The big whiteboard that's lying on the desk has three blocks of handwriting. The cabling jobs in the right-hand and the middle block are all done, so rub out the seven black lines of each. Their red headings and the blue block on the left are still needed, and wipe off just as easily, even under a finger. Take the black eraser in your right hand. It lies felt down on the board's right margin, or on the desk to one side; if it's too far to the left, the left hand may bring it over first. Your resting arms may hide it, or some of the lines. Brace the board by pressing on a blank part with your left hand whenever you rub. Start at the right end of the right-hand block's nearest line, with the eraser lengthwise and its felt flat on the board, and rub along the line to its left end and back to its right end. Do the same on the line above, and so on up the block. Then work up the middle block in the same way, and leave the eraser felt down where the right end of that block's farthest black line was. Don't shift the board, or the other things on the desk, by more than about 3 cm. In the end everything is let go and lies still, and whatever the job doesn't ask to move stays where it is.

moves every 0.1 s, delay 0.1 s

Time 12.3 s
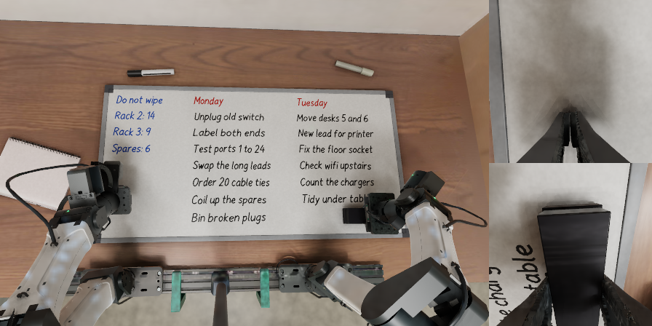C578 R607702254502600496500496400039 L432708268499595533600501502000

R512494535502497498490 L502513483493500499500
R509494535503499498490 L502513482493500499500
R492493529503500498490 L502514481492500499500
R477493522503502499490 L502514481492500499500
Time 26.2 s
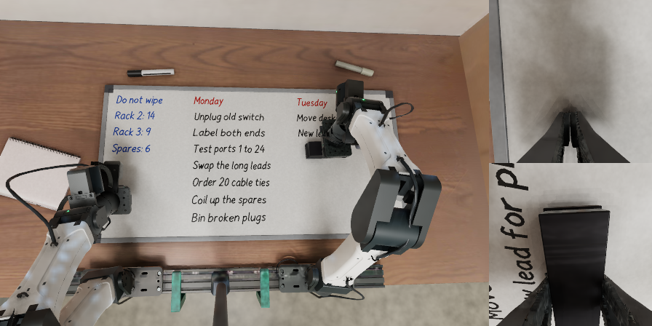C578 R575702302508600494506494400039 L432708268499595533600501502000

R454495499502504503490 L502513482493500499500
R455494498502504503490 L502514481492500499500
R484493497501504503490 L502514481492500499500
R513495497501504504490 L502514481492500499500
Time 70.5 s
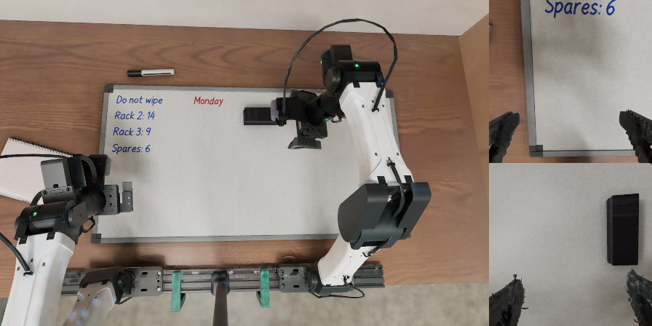C578 R545676307464593491497509600091 L433686267500596529600500502091

R498486501505500504500 L499489506504500501500
R497490501503500503500 L499493503
R496495500501500503500 L499497501
R497499500
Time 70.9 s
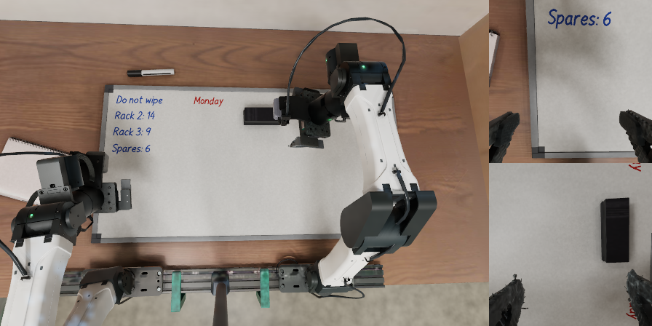C578 R545672307462592495497504600091 L433683268499595532600501502091

R498499500
hold
hold
hold
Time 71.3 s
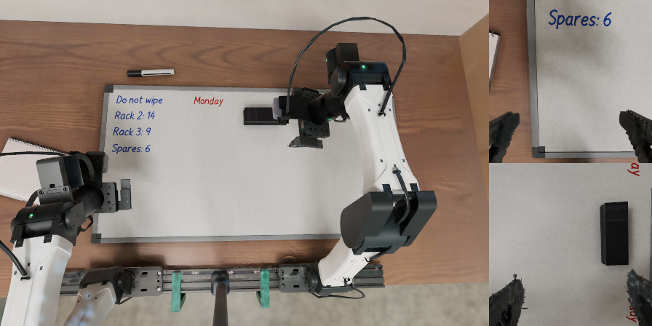C578 R544672307461592495497504600091 L433683268499595532600501502091

hold
hold
hold
hold
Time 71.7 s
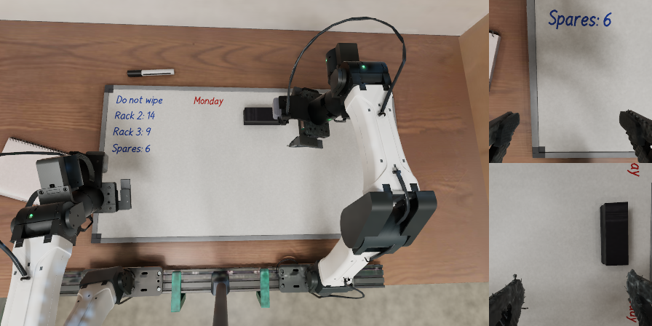C578 R544672307461592495497504600091 L433683268499595532600501502091

hold
hold
hold
hold
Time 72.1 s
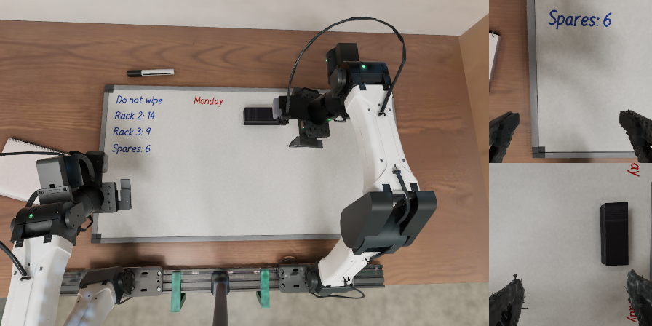C578 R544672307461592495497504600091 L433683268499595532600501502091

hold
hold
hold
hold
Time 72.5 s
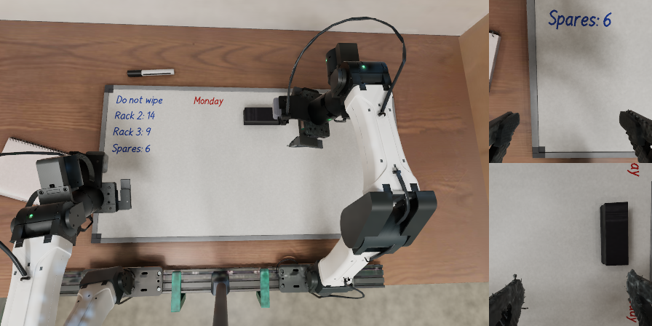C578 R544672307461592495497504600091 L433683268499595532600501502091

done
